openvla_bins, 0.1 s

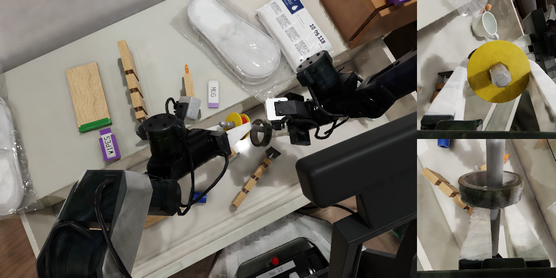R 141 -21 735, -57 25 78, -8 -97 25, 14. L 57 -25 684, 76 -43 49, 57 7 -82, 55. Camera 762, 0 -19 -98

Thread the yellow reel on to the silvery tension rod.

128 128 128 128 128 128 0 128 129 128 127 128 129 186
